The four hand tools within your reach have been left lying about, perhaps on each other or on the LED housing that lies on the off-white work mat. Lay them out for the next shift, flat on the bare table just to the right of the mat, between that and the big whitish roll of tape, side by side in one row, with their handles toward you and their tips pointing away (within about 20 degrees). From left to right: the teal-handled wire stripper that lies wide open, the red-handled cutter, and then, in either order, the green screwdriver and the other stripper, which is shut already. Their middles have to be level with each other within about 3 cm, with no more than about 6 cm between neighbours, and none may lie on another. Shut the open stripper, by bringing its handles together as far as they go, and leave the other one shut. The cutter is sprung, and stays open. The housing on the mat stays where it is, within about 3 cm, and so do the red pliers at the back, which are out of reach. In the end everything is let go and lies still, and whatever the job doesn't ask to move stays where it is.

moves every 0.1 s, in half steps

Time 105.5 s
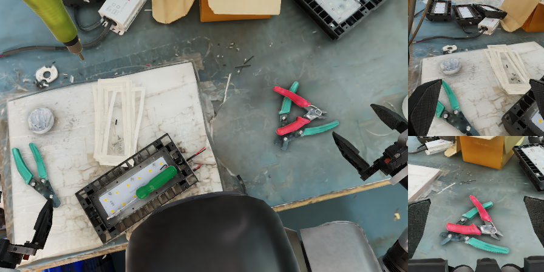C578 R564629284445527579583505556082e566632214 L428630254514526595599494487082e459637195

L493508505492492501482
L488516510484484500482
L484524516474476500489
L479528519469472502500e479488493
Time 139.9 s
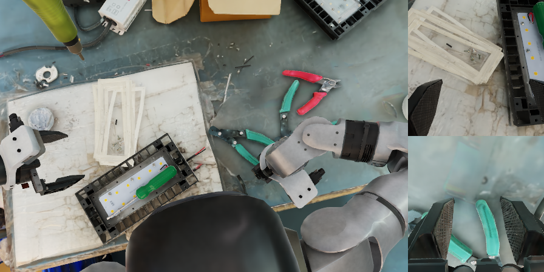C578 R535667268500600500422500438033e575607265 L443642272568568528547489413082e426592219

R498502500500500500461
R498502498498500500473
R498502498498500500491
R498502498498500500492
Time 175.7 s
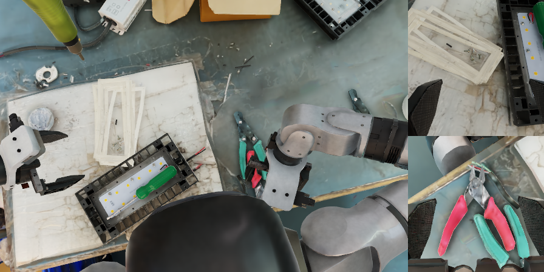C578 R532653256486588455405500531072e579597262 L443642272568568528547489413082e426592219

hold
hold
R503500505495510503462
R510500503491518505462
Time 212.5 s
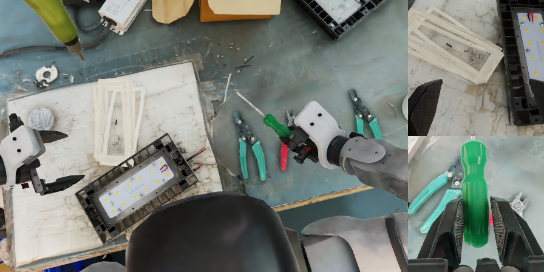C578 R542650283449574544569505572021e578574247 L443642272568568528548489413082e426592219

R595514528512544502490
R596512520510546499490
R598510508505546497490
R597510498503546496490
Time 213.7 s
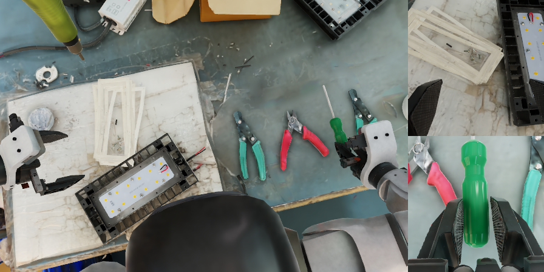C578 R571659280480575563597505525021e582580247 L443642272568568528548489413082e426592219

R532522491497506492490
R525520492497502492490
R523520493497500492490
R521520493499500494490
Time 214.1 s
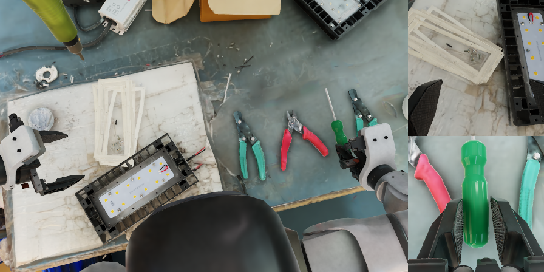C578 R573662279482575563597504522021e583583246 L443642272568568528548489413082e426592219

R519518495499500494490
R517514496499498494490
R517514496499498492490
R515516496499498492490
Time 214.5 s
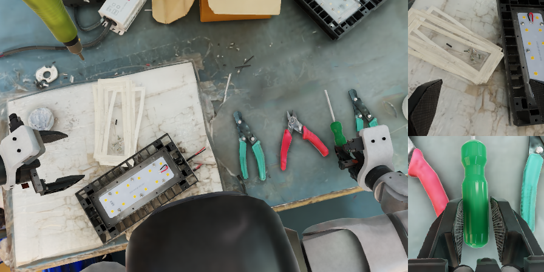C578 R573664279483575563598504522021e584585246 L443642272568568528548489413082e426592219

R515514494499498494490
R515510496499498494490
R517506496499498494490
R515504496499498494490
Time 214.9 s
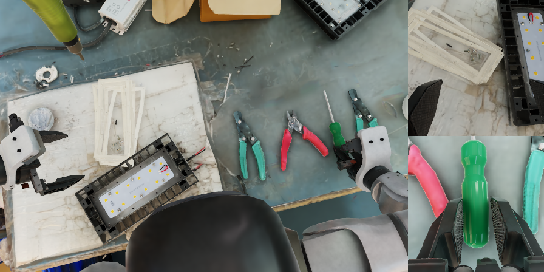C578 R573665279483575563598504521021e584587246 L443642272568568528548489413082e426592219

R515504494499498494490
R515504496499498494490
R511504496
R509504495
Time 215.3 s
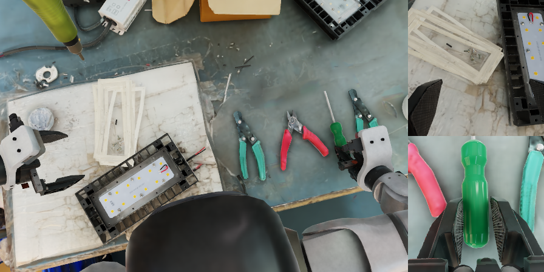C578 R574665279483575563597503523021e584587246 L443642272568568528548489413082e426592219

R509502495
R508502497
R507502497
R503502496
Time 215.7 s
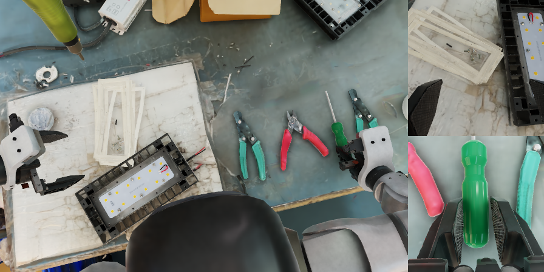C578 R574665279484575564597502523021e584587246 L443642272568568528548489413082e426592219

hold
R502502498498500500514
R500502498498500500513
R500500500500500500511
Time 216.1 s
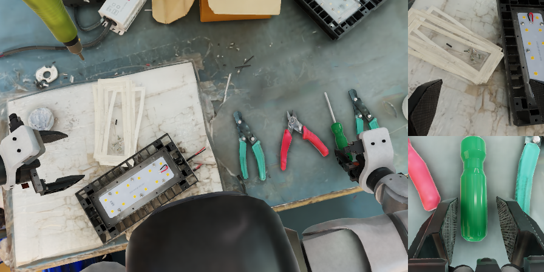C578 R575666278485577562597501523033e584587246 L443642272568568528548489413082e426592219

R497496504
R495496503
R495498503
R496500501
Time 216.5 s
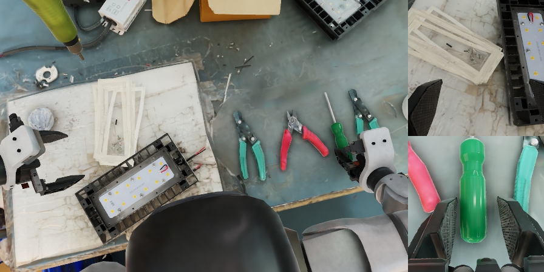C578 R575666279485576563597501522034e584586246 L443642272568568528548489413082e426592219

R498474502
R498450502
R500424498500496502500
R503416492499492504500
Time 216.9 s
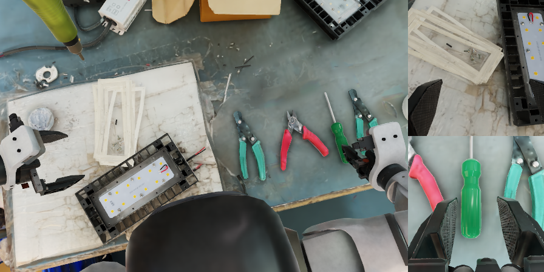C578 R576656279484576563597499525034e581579247 L443642272568568528548489413082e426592219

R515432484499482504500
R522454477499474504500
R525476479500476500540
R526484486501482496540
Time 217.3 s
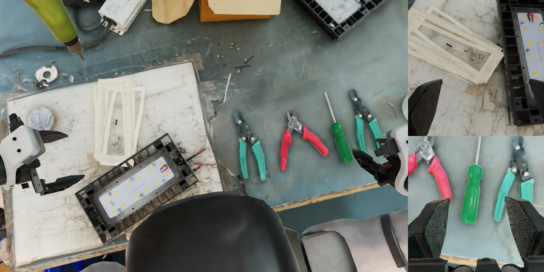C578 R578648276473575560592502538058e578573246 L443642272568568528548489413082e426592219

R520492489500488498534
R518494490498490498515
R518496490498490498505
R518496490500490498500
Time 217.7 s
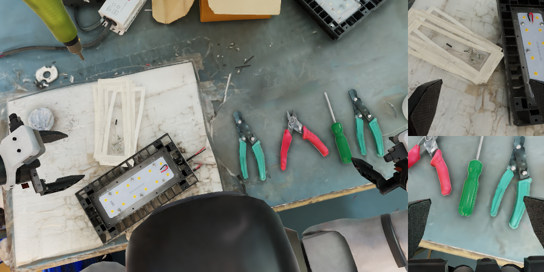C578 R580647274469576557589502545082e578573246 L443642272568568528548489413082e426592219

R515496494500494498500
R511498496
R508498499
R508498499
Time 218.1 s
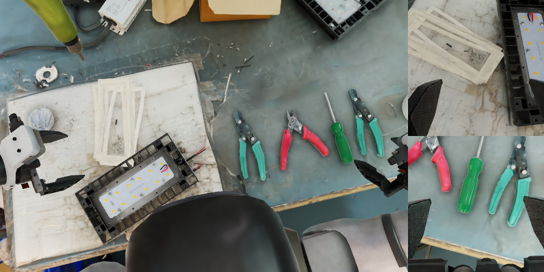C578 R581647274467576557588503547082e578574246 L443642272568568528548489413082e426592219

R508498499
R508498499
R508498501
R504500501
hold
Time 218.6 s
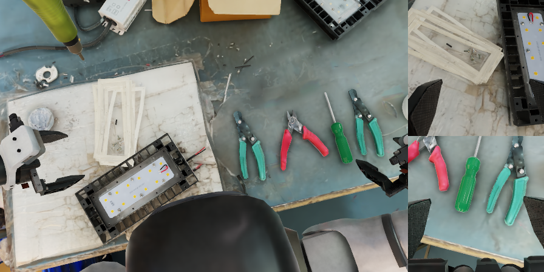C578 R581647274468576557588502547082e578574246 L443642272568568528548489413082e426592219

hold
hold
hold
hold
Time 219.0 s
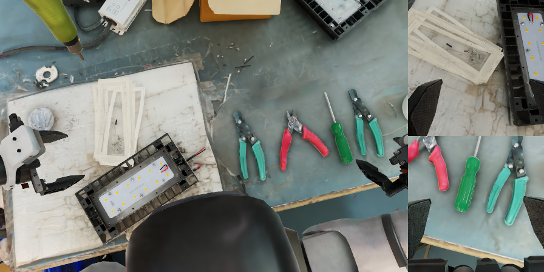C578 R581647274468576557588502547082e578574246 L443642272568568528548489413082e426592219

hold
hold
hold
hold
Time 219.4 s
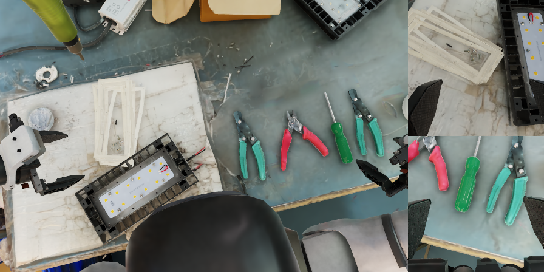C578 R581647274468576557588502547082e578574246 L443642272568568528548489413082e426592219

hold
hold
hold
hold
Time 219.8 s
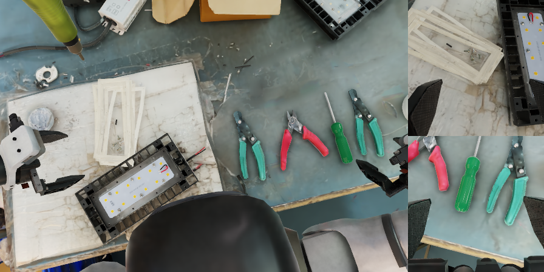C578 R581647274468576557588502547082e578574246 L443642272568568528548489413082e426592219

done
